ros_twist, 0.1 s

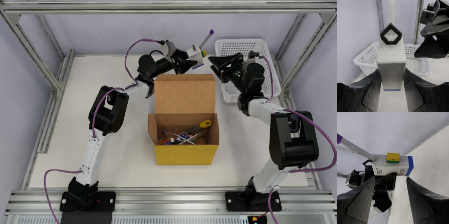R 480 -169 254, 89 45 -2, 13 -31 -94, 56. L 521 -93 236, 29 -91 29, -95 -31 -3, 34. Camera -167 1 954, 51 1 -86, 0 -100 -1

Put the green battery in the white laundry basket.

right_twist: {linear: {x: 0.053, y: 0.014, z: -0.007}, angular: {x: 0.07, y: 0.08, z: -0.04}}
right_gripper: {position: 0.056}
left_twist: {linear: {x: 0.003, y: 0.000, z: 0.004}, angular: {x: 0.00, y: 0.00, z: 0.00}}
left_gripper: {position: 0.000}
